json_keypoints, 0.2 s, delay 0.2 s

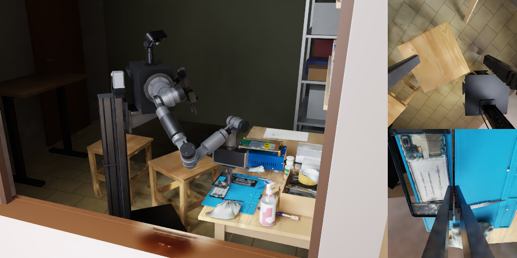R 325 -522 60, -1 0 -100, 72 -70 -1, 2. L 469 392 124, 26 -2 -97, -3 -100 1, 92. Base. Head -45 48. Camera -348 -1934 899, 31 89 -34, 94 -33 0
{"right": {"points": [326.0, -522.9, 180.4, 317.3, -514.5, 60.5, 333.4, -530.1, 60.3]}, "left": {"points": [438.2, 394.8, 240.3, 467.5, 336.3, 125.2, 471.1, 448.2, 123.6]}, "base": [0.0, 0.0, 0.000], "head": [-0.784, 0.837]}

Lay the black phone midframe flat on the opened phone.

{"right": {"points": [311.1, -530.8, 169.3, 303.1, -524.2, 49.3, 318.7, -536.7, 49.3]}, "left": {"points": [438.3, 394.8, 240.1, 467.6, 336.2, 125.1, 471.2, 448.1, 123.5]}, "base": [0.0, 0.0, -0.001], "head": [-0.782, 0.837]}
